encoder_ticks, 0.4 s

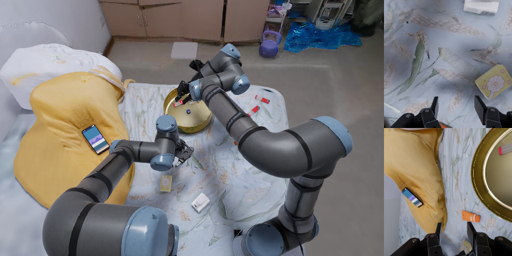R joints -65 -110 -87 -65 134 10, 565 67 266, -21 66 -72, 22 -69 -70, 44. L joints -93 -85 -136 -51 88 -237, 347 86 83, -2 -5 -100, -81 59 -1, 60. Camera -101 -11 1077, 54 2 -84, 4 -100 0
1305,792,1057,1303,3570,2158,44,992,1086,506,1471,3044,-650,60

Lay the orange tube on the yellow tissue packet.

1303,795,1058,1297,3581,2159,44,1113,965,580,1535,3025,-1153,65
